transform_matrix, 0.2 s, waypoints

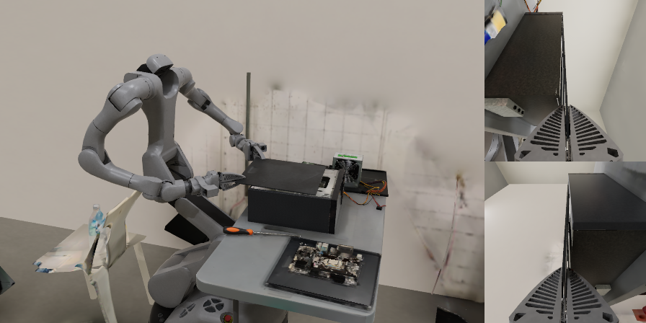R 361 31 168, 72 69 0, -1 1 -100, 5. L 372 305 166, 67 -74 -1, 1 0 100, 6. Camera 955 -1606 884, -32 88 -34, 94 34 0
right matrix: 0.692 -0.006 0.722 0.361 -0.722 0.006 0.692 0.031 -0.009 -1.000 -0.001 0.168; gripper: 0.005
left matrix: 0.744 0.010 0.668 0.372 0.668 -0.003 -0.744 0.305 -0.005 1.000 -0.009 0.166; gripper: 0.006

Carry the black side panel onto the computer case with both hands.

right matrix: 0.688 -0.004 0.725 0.362 -0.726 -0.001 0.688 0.028 -0.002 -1.000 -0.004 0.164; gripper: 0.001
left matrix: 0.740 0.001 0.673 0.374 0.673 0.000 -0.740 0.306 -0.001 1.000 -0.001 0.167; gripper: 0.001
